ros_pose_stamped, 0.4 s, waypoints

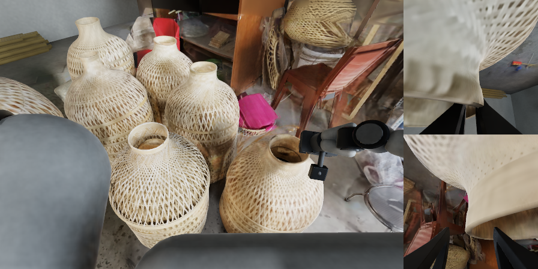R 510 -306 610, 56 -12 -82, 21 98 0, 46. L 395 702 931, 22 52 -82, -92 38 0, 10. Base. Camera 63 61 1127, 70 0 -71, -1 -100 0
right_pose: {position: {x: 0.5099, y: -0.3063, z: 0.6101}, orientation: {x: 0.099, y: 0.949, z: -0.032, w: 0.299}}
right_gripper: {position: 0.0459}
left_pose: {position: {x: 0.3954, y: 0.7016, z: 0.9309}, orientation: {x: -0.531, y: 0.793, z: 0.164, w: 0.248}}
left_gripper: {position: 0.0096}
base: {forward: 0.0000, left: 0.0000, turn_left: 0.000}

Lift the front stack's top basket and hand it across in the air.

right_pose: {position: {x: 0.5119, y: -0.3016, z: 0.5850}, orientation: {x: 0.098, y: 0.950, z: -0.029, w: 0.296}}
right_gripper: {position: 0.0007}
left_pose: {position: {x: 0.3953, y: 0.7017, z: 0.9307}, orientation: {x: -0.532, y: 0.793, z: 0.164, w: 0.248}}
left_gripper: {position: 0.0000}
